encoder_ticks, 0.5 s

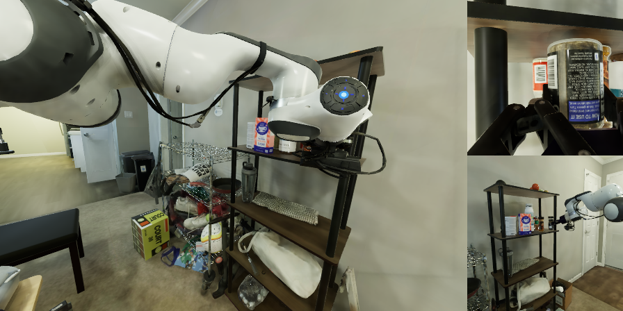R joints -7 42 -18 -64 89 138 -89, 898 -192 59, 88 33 -35, -35 94 0, 51. Camera 289 -379 124, 67 71 -20, 73 -68 5
1967,2525,1847,1319,3060,3617,1035,51

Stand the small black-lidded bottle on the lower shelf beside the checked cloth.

1968,2505,1846,1300,3058,3609,1034,11
